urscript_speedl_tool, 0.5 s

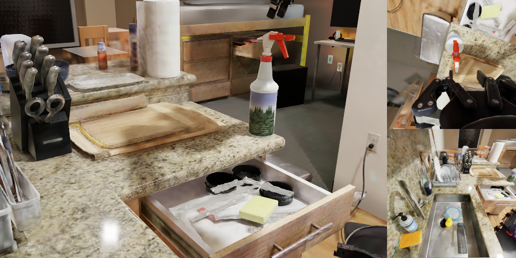R 229 57 1047, -28 94 20, -60 -1 -80, 59. Camera 423, 0 35 94, 100 0 0

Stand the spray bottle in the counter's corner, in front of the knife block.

speedl(in_tool([-0.002, -0.016, 0.109, -0.04, 0.01, -0.10]), a=5)
rq_move(84)
